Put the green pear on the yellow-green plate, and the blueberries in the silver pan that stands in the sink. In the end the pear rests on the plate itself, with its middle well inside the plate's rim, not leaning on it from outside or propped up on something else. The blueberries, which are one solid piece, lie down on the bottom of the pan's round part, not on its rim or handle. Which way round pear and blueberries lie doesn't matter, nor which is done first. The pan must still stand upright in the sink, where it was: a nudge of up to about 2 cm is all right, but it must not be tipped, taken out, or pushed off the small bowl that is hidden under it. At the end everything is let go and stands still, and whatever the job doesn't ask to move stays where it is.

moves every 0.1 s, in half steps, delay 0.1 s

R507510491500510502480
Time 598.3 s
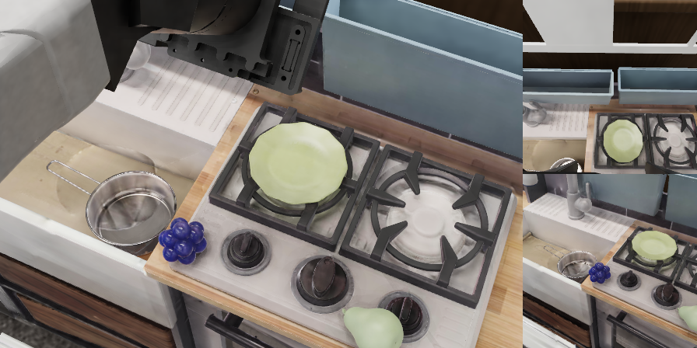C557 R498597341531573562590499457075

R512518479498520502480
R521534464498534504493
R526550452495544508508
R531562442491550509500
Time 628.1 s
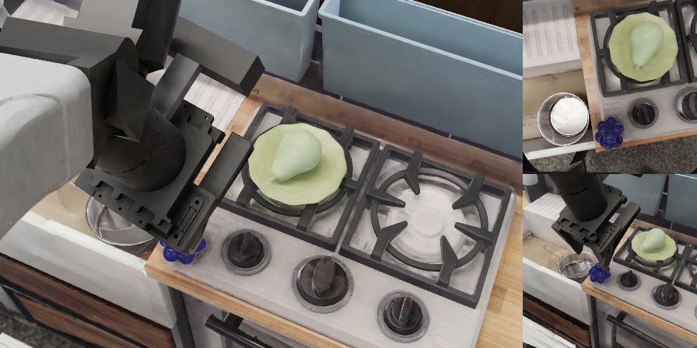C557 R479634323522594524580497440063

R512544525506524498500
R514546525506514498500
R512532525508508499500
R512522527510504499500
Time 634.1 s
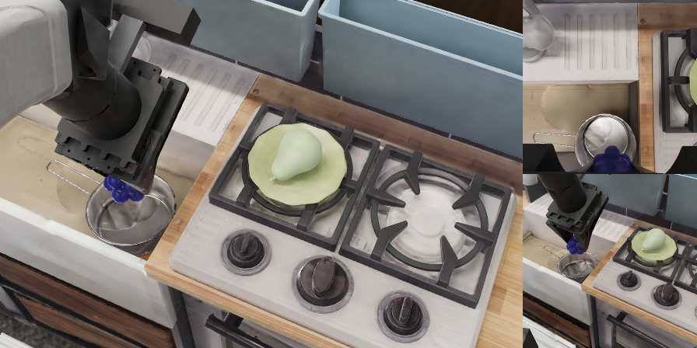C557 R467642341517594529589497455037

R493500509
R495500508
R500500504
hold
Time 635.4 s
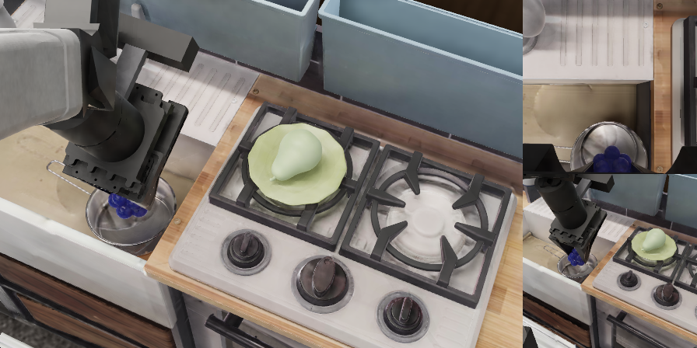C557 R467653343517594529590497457037

R498534498
R498532494
R499526490
R499524488
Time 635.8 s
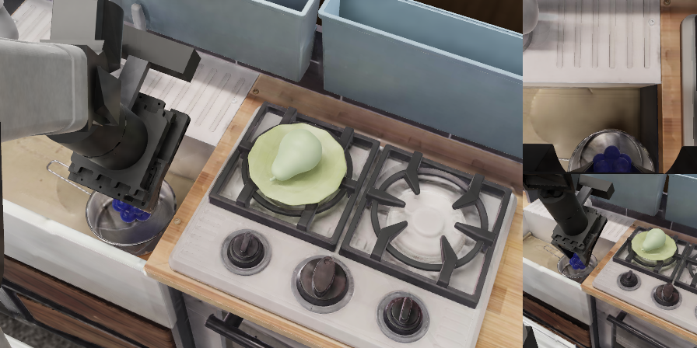C557 R467657344517593531590498457037

R499526486
R497528484
R497532482
R497526482
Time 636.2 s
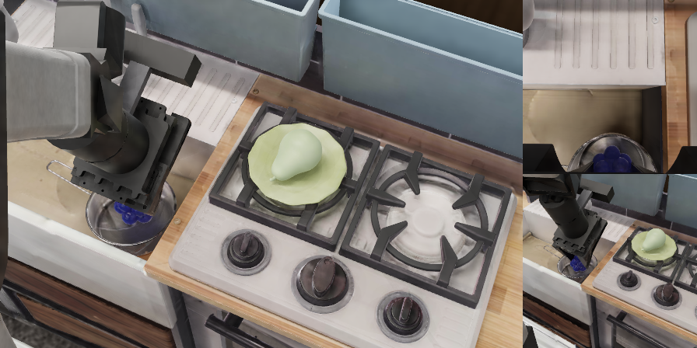C557 R467659345517593532590499457037

R497518484
R497512484
R497510484
R497510482
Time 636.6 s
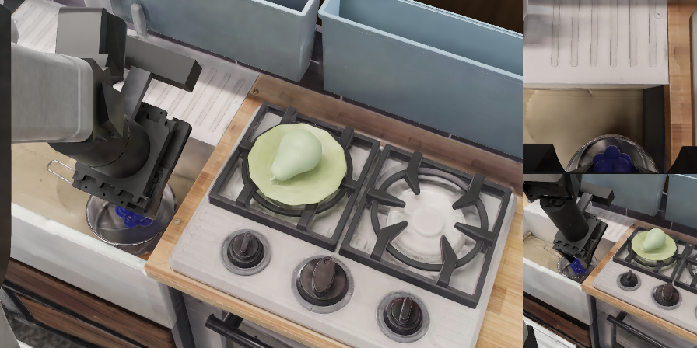C557 R467660345517593532590499457037

R497512482
R499510484
R501506490
R500502496
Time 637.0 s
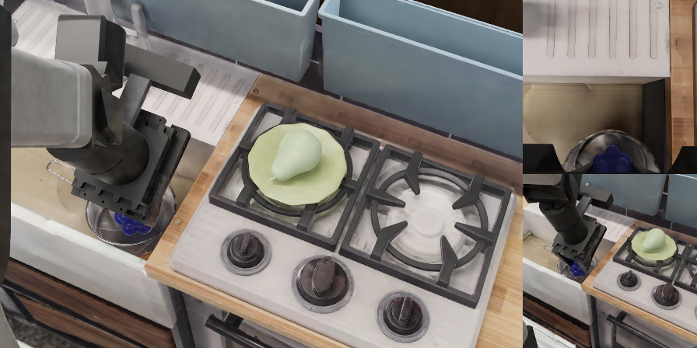C557 R466662343517594531590498457037

hold
hold
R500500498500500500514
R500500498500500500513
R502500500500500500509
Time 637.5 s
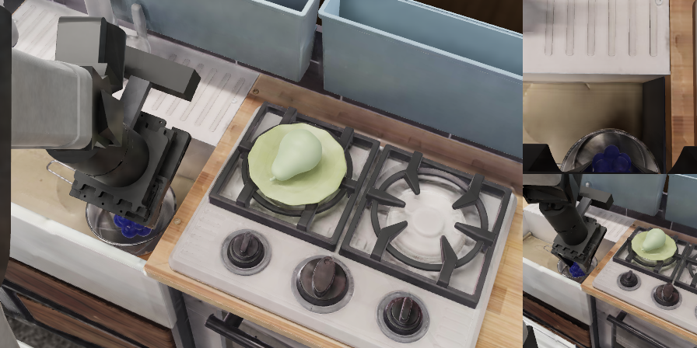C557 R466662342517594530590498457047

R502498500
hold
hold
hold
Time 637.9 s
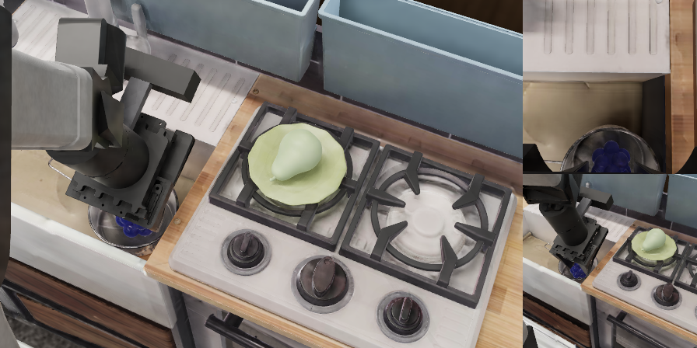C557 R466662342516594530590498457050

R500476502
R500456502
R500420500
R500388506
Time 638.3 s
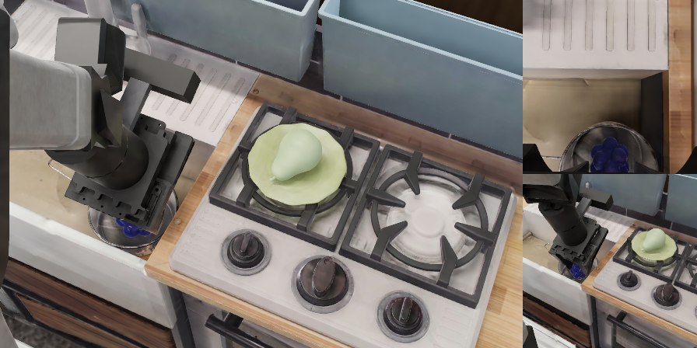C557 R466661341516594529590497457050

R494362498
R490354479
R485372459494500500524
R486392449490500499524
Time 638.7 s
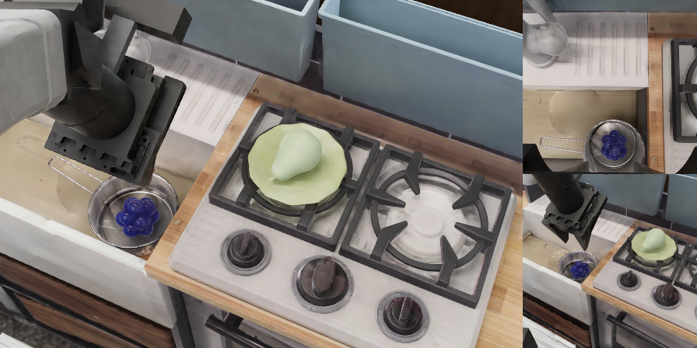C557 R465640344516592535591500458055

R492436453488502499513
R497468462488502499500
R500486472490502499500
R501488484494502498500
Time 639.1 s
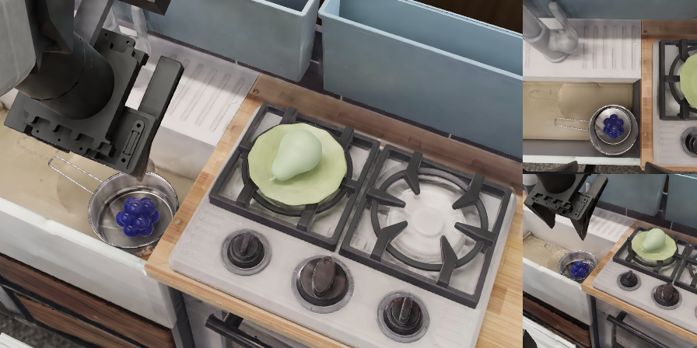C557 R464631339516593532591499458074

R500486494
R500484498
R500484502
R502486504
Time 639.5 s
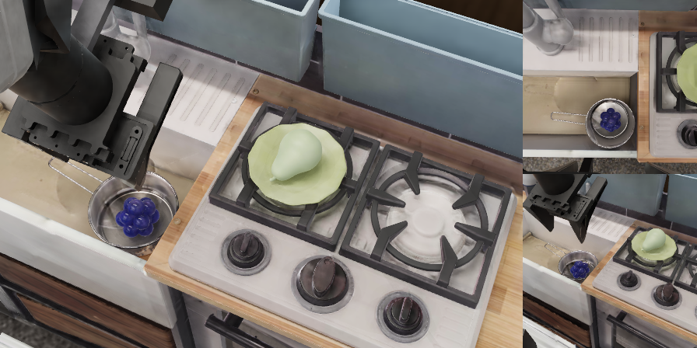C557 R464631337517594529590497457074

R502492502
R500496500
R500498500
hold
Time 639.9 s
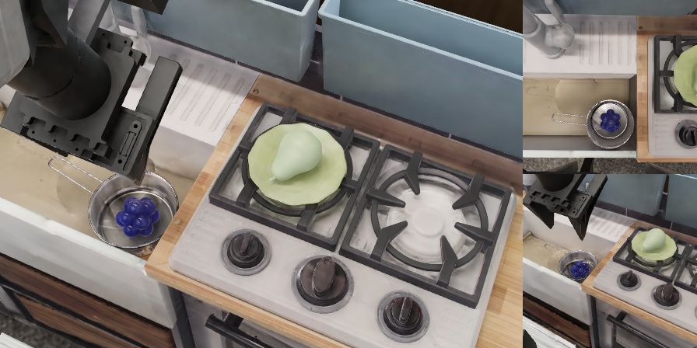C557 R464629338517594530590497457074

hold
hold
hold
hold
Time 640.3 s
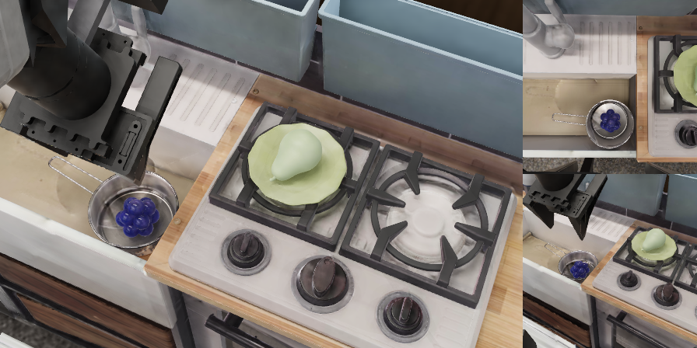C557 R464629337517594530590497457074

hold
hold
hold
hold
